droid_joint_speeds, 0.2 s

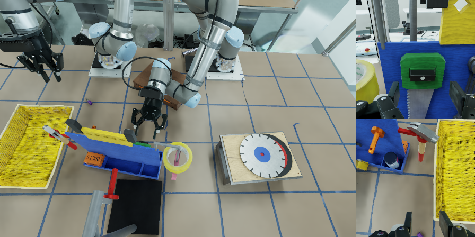R joints 55 -116 120 -111 -77 -38, 420 -427 314, 34 3 -94, 9 -100 0, 39. L joints -125 -129 -107 38 112 -8, 604 -79 210, 94 -19 -29, -19 -98 1, 67. Camera 860 13 813, -48 5 -87, 1 100 5

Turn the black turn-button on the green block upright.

[0.00, 0.00, 0.00, 0.00, 0.00, 0.00, 0.56, 0.02, -0.03, 0.07, -0.04, -0.01, 0.01, 0.45]
